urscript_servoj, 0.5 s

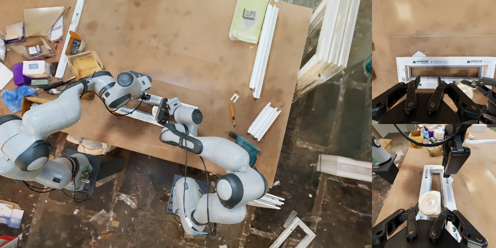R joints 115 -38 -100 -152 -3 170 -74, 416 -76 130, 4 62 -78, 100 -7 -1, 62. L joints -8 14 -25 -123 8 135 -35, 476 43 155, 0 0 -100, -8 -100 0, 55. Camera 254 -266 1436, 10 2 -99, 22 -97 1
servoj([2.0107, -0.6715, -1.7456, -2.6613, -0.0527, 2.9696, -1.2984]) # right
rq_move(78) # right
servoj([-0.1442, 0.2479, -0.4322, -2.1423, 0.1417, 2.3617, -0.6030]) # left
rq_move(97) # left

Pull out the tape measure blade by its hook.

servoj([1.9927, -0.6754, -1.7350, -2.6656, -0.0546, 2.9666, -1.3045]) # right
rq_move(191) # right
servoj([-0.2125, 0.3373, -0.4287, -2.0668, 0.1979, 2.3640, -0.7002]) # left
rq_move(94) # left
